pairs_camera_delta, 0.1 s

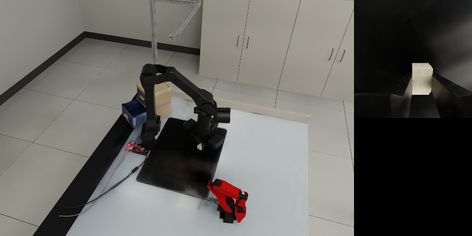R 107 121 1360, -3 77 64, 71 47 -52, 17. Camera 986, 0 -76 -64

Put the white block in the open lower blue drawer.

position x=+0 y=-5 z=-4 grip=-7
